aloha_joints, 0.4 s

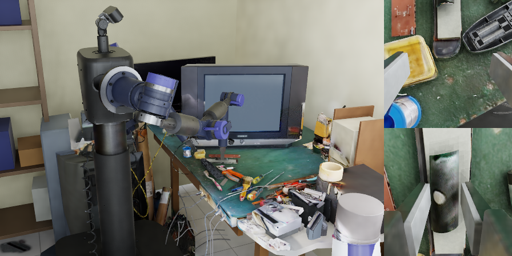R joints 158 -107 -106 -31 11 98 65, 510 39 32, 0 0 -100, -45 -89 0, 24. L joints 69 94 -35 -111 12 104 -39, 383 92 87, 53 -18 -83, -46 -88 -10, 62. Camera -344 -1654 876, 35 87 -34, 93 -38 0
[1.203, 1.644, -0.603, -1.943, 0.202, 1.822, -0.682, 0.69, 2.753, -1.861, -1.853, -0.538, 0.186, 1.709, 1.140, 0.26]

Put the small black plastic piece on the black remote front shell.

[1.203, 1.644, -0.603, -1.943, 0.202, 1.822, -0.682, 0.69, 2.750, -1.861, -1.854, -0.520, 0.186, 1.690, 1.139, 0.41]
